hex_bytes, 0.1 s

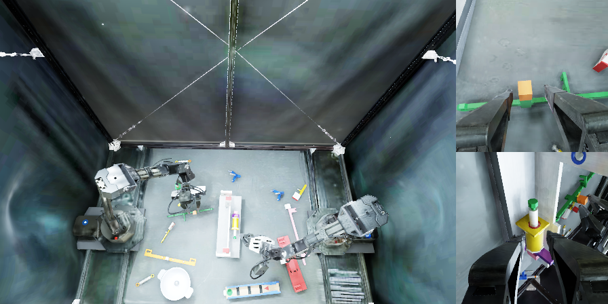R 96 1158 181, -66 66 35, -71 -70 -2, 21. L -128 1189 296, 16 70 -70, -99 9 -14, 32. Camera 1244, 2 89 45, 100 -2 0

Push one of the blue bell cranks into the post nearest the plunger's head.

800800800800800800AA17FE8008078048548007E1
